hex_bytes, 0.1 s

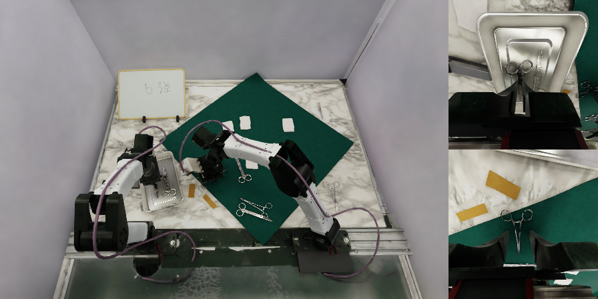R -55 931 411, -39 91 -16, -42 -2 91, 50. L -273 918 381, -10 95 31, 96 0 29, 12. Camera 950, 0 87 49, 100 0 0

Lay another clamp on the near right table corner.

8038087FA8008008006AA7FC7FF801800800800FFF
